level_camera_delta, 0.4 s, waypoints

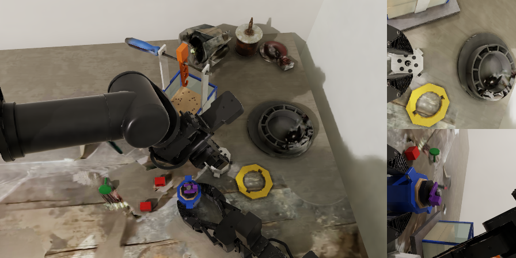R -11 743 242, -73 18 66, 67 0 74, 53. L 61 705 337, 40 88 26, 55 0 -83, 29. Camera 777, 0 86 50, 100 0 0

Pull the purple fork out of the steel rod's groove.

R500500500500500500459 L499487500500500500501
